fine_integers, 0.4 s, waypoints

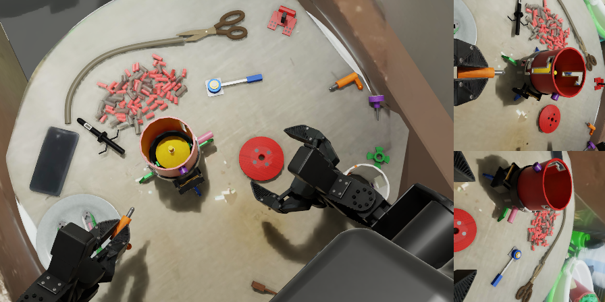R 286 -152 147, 73 19 -65, 33 -94 9, 108. L 335 144 154, 26 -59 -77, -92 -40 0, 16. Camera 182 20 1005, 17 -13 -98, -61 -79 0
28567,-15197,14722,-27543,-5253,-12826,10800,33476,14395,15385,22124,-14535,8056,1585

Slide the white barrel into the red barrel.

21250,-19473,12958,-29503,1075,-12299,10766,33485,14411,15358,22111,-14537,8052,0
